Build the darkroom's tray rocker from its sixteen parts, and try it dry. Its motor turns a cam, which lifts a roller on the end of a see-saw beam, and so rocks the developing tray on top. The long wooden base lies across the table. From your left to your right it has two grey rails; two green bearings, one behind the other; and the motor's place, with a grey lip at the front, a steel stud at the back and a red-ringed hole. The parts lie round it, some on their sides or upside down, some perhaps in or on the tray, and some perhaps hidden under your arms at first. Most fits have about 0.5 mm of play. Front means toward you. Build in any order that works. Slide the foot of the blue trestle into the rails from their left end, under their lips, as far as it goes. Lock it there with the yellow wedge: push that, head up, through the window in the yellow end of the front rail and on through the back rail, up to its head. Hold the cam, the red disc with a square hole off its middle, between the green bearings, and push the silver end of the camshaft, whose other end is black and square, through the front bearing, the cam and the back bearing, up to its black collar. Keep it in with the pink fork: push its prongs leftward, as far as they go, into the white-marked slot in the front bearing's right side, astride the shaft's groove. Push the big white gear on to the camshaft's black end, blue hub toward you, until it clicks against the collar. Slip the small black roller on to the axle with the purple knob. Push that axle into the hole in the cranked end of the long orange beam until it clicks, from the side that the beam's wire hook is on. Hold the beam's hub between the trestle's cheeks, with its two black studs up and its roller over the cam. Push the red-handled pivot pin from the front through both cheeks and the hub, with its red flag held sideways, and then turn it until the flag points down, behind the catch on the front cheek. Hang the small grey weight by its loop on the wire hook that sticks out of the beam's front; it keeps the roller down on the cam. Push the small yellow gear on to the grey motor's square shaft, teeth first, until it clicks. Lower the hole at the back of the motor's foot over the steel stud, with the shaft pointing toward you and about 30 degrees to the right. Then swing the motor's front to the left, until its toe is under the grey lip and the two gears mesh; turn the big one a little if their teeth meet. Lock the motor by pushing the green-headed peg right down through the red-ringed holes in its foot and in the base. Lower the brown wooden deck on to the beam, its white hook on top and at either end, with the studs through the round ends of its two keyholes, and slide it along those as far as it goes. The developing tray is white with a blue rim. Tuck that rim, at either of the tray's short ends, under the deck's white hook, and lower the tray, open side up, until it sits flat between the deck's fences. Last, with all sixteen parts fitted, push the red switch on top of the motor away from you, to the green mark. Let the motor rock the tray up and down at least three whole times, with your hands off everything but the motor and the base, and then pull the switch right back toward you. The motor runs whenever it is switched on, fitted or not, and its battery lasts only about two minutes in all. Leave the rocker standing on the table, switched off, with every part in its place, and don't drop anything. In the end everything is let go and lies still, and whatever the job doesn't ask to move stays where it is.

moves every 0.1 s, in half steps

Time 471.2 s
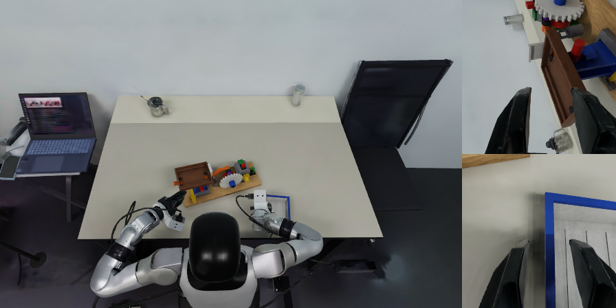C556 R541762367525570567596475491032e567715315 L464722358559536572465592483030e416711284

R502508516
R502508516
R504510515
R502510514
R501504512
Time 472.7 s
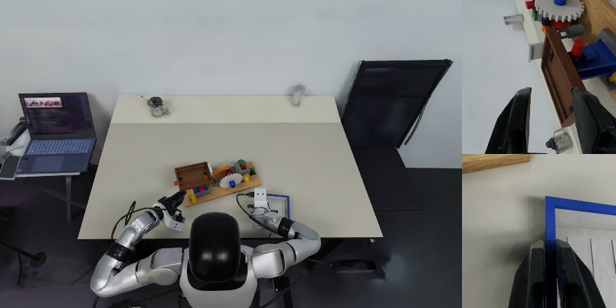C556 R541764371525569568596475491008e566715316 L464722358559536572465592483030e416711284

hold
R497456503502498505493
R492412507504494506493
R478400519511484514493
R456420524516474523493
R450436528521470527493
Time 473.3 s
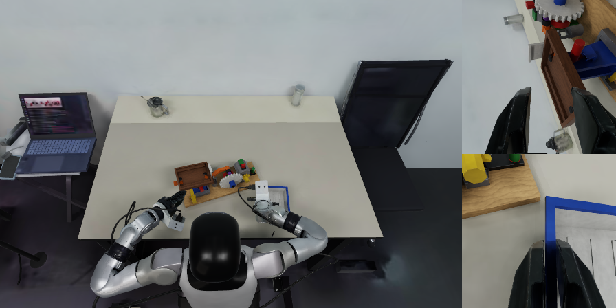C556 R537750374511567574599485499008e569708316 L464722358559536572465592483030e416711284

R448434533524468524493
R447428535527466523493
R447426535529466519493
R449424530529466518493
R446422526529466518493
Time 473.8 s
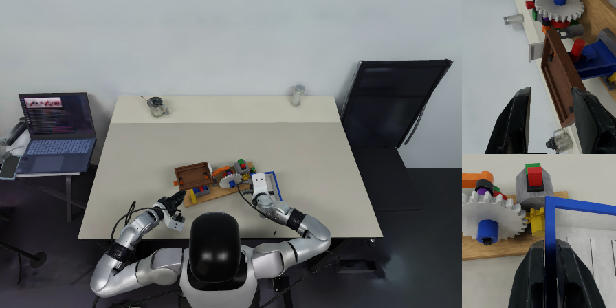C556 R526738380483554582598498521008e570705315 L464722358559536572465592483030e416711284

R451422522528466515493
R447420520529464513493
R451422515530464511493
R454422514530464511493
R456424511529464509493
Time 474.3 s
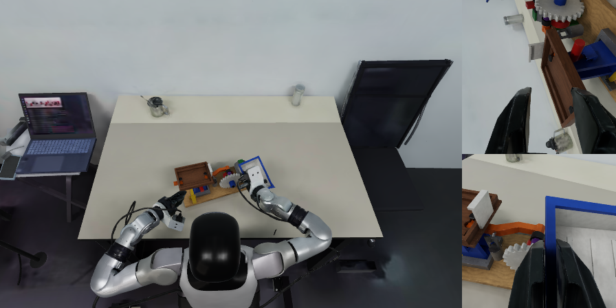C556 R513722383452534581586502550008e570703316 L464722358559536572465592483030e416711284

R456422509529466509493
R456428504529464509493
R457430503530464507493
R458432501531464505493
R458434501529464504493
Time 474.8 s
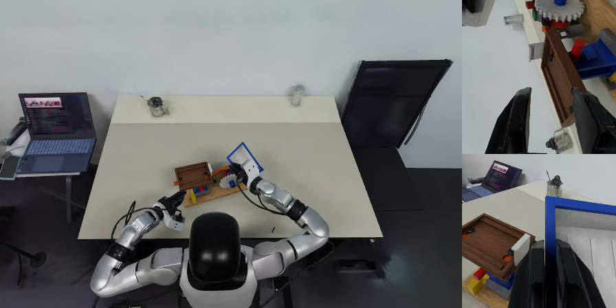C556 R502708383429516568568494573008e568702320 L464722358559536572465592483030e416711284

R459442499527464503493
R459448499526462501493
R454460499525462498493
R452470500521462496493
R445488499517460492493
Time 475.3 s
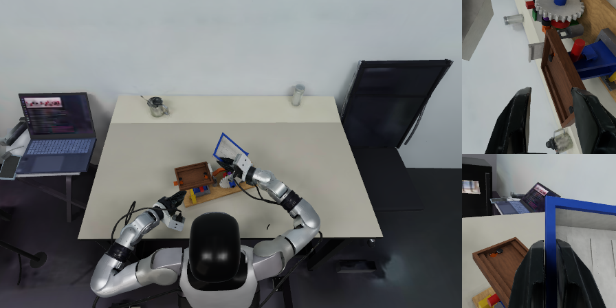C556 R490700381411507544542482589008e562703327 L464722358559536572465592483030e416711284

R442496498513460491493
R435512493508460486493
R432522489506462483493
R457514494505476489493
R460518491501478487493
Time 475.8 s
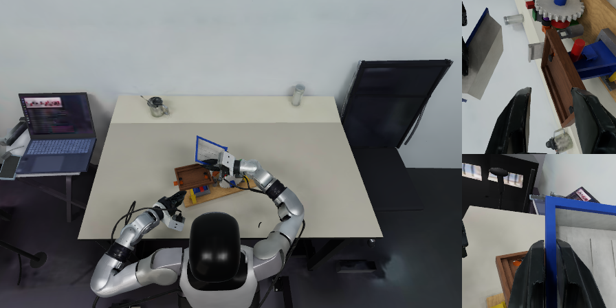C556 R476703378403514518514475596008e551703336 L464722358559536572465592483030e416711284

R452522485500474485493
R451516482499476487493
R455524482498480484493
R457526478499480482493
R452526476498478484493
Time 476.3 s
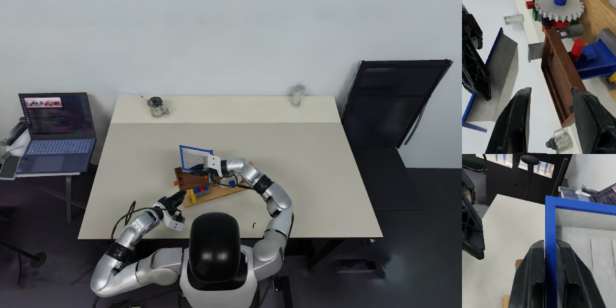C556 R465709373403526499492477597008e542702340 L464722358559536572465592483030e416711284

R469528486499486487493
R483528494501492492493
R487524494502494495493
R489518495
R491516496501496498493
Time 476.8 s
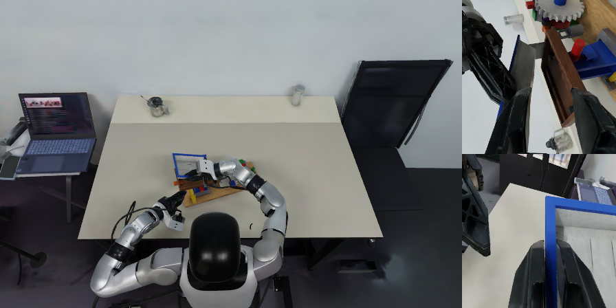C556 R461715370406532492485478596008e537703341 L464722358559536572465592483030e416711284

R491512496
R490508498501496498493
R492508499
R492510499501496498493
R495504498
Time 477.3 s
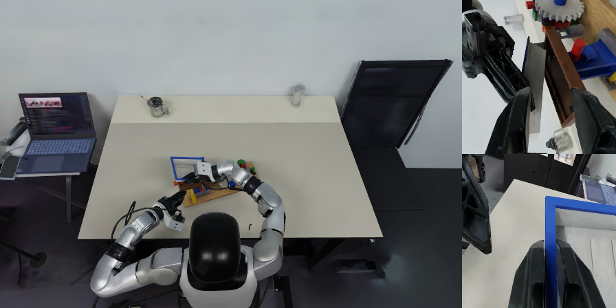C556 R459719369406534490482479596008e535704342 L464722358559536572465592483030e416711284

hold
R499496502
R499494502
R499494502
R498494499
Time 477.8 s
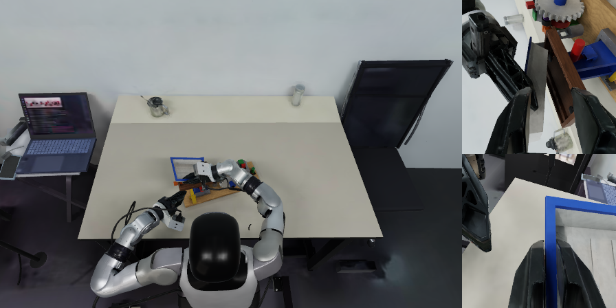C556 R459719370407534489481479596008e535704342 L464722358559536572465592483030e416711284

R498494499
R498494499
R498496499
R498496499
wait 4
R501504503503500499493
R501510503
R503516503505500498493
R505522504506500496493
R508524506
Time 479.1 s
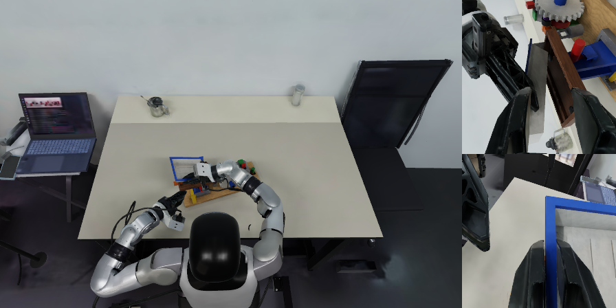C556 R459720370406534490481475595008e535704341 L464722358559536572465592483030e416711284

R511522505
R510516502
R506514501
R506510501
R504510500
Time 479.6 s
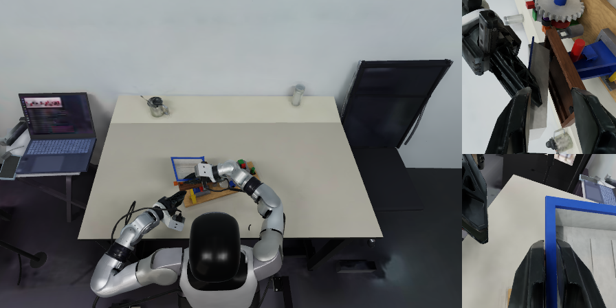C556 R460721370406534490481475595008e535705341 L464722358559536572465592483030e416711284

R503510499
R503512499
R503510499
R502506501
hold
hold
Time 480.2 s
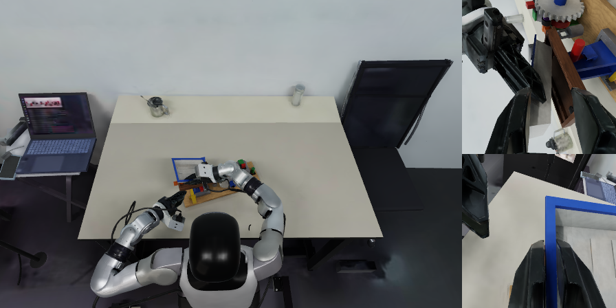C556 R460722370407535490481475595008e535705341 L464722358559536572465592483030e416711284

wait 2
R503500499
R504502500
R507504499499498502493
R509504500
R510504502500498500493
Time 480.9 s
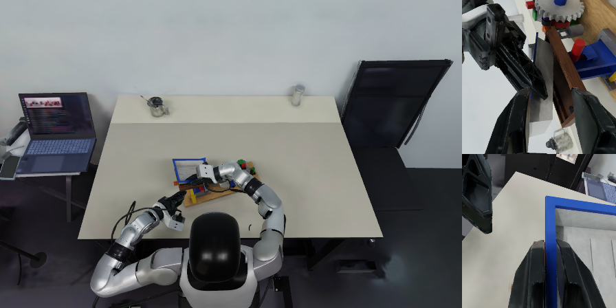C556 R461723370407534489480475595008e536706341 L464722358559536572465592483030e416711284

R509502504
R511502505502500496493
R511502505
R507508503503500493493
R502512501504500486493
